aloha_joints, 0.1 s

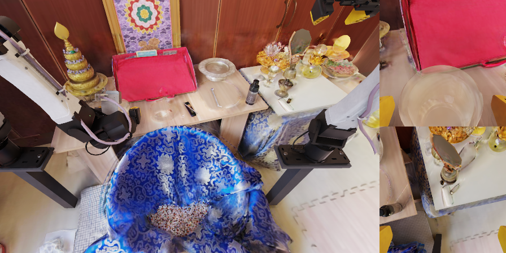R joints -12 78 98 -83 -6 -12, 281 -507 306, 47 1 -88, 2 -100 0, 94. L joints -85 114 41 11 -73 -61, 187 166 37, 97 -5 -25, -5 -100 0, 88. Camera -315 -68 500, 67 -2 -75, -2 -100 1
[-1.487, 1.996, 0.714, 0.190, -1.280, -1.072, 0.93, -0.213, 1.354, 1.704, -1.445, -0.103, -0.202, 1.00]

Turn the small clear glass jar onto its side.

[-1.486, 1.993, 0.704, 0.204, -1.256, -1.048, 0.93, -0.213, 1.354, 1.704, -1.445, -0.103, -0.202, 1.00]
